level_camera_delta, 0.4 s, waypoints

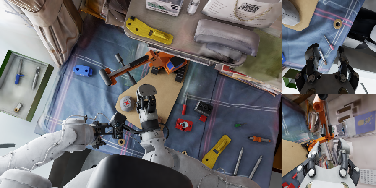R 4 863 158, -21 11 97, 32 -93 17, 55. L -159 1104 8, 26 97 1, 5 0 -100, 56. Camera 1192, 0 99 16, 100 0 0

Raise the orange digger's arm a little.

R477516489507493491489 L501500499500500499499
